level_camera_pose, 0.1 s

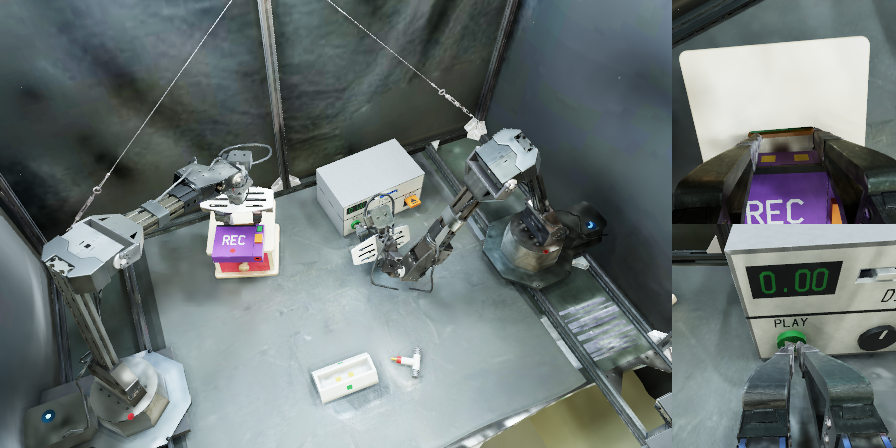R 61 1033 775, -44 36 82, 88 0 47, 0. L -209 952 728, -3 97 24, 100 2 2, 42. Camera 1075, 0 80 61, 100 0 0
R515758444456536582588500547000 L448738432497597524600502502042

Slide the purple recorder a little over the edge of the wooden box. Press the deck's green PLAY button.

R517759440455536582588501548000 L448737432498597524600502502042
